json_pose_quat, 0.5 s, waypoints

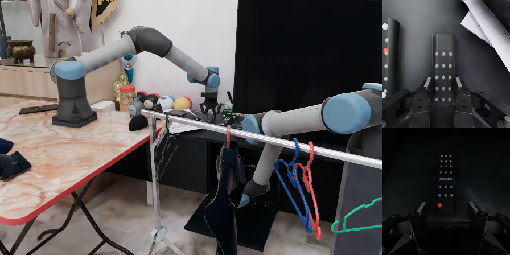R 444 -51 276, 74 -4 -67, -5 -100 0, 62. L 684 176 591, -14 -1 -99, -6 100 0, 34. Camera -1228 -404 1229, 89 32 -33, 34 -94 0
{"right": {"position": [0.444, -0.051, 0.276], "rotation": [0.012, 0.912, -0.024, 0.408], "gripper": 0.062}, "left": {"position": [0.684, 0.176, 0.591], "rotation": [0.072, 0.033, -0.997, 0.001], "gripper": 0.034}}

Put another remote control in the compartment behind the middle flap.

{"right": {"position": [0.370, -0.088, 0.361], "rotation": [-0.012, 0.928, 0.034, 0.371]}, "left": {"position": [0.639, 0.163, 0.670], "rotation": [0.072, 0.037, -0.997, 0.002], "gripper": 0.000}}
